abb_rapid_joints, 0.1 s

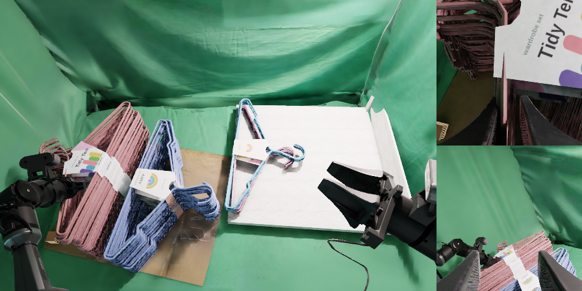R joints -11 52 -70 86 66 -43, 196 -135 512, 56 83 8, 76 -47 -45, 46. L joints 32 78 -73 -12 55 27, 312 467 244, 58 13 -81, 22 -98 -1, 16. Camera 2 3 910, 54 8 -84, 3 -100 -8
T_ROB_R: MoveAbsJ [-10.7,51.6,-69.9,86.0,65.6,-43.1], vmax, fine, tool0;
T_ROB_R: g_MoveTo 45.9;
T_ROB_L: MoveAbsJ [32.4,77.5,-73.2,-11.9,55.1,26.5], vmax, fine, tool0;
T_ROB_L: g_MoveTo 15.6;

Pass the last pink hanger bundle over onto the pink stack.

T_ROB_R: g_MoveTo 46.1;
T_ROB_L: MoveAbsJ [32.6,77.0,-70.8,-13.3,51.5,27.7], vmax, fine, tool0;
T_ROB_L: g_MoveTo 0.0;
